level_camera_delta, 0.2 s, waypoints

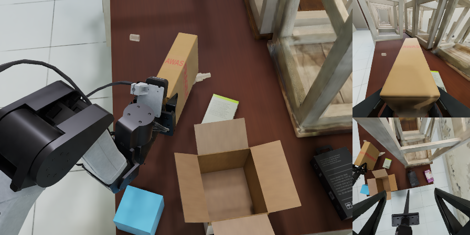R 360 354 273, 1 88 48, 100 0 -2, 98. L -37 689 462, 32 26 91, 95 -9 -31, 46. Camera 850, -1 86 51, 100 1 0

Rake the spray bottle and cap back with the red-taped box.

R500500500 L495458495499498502454
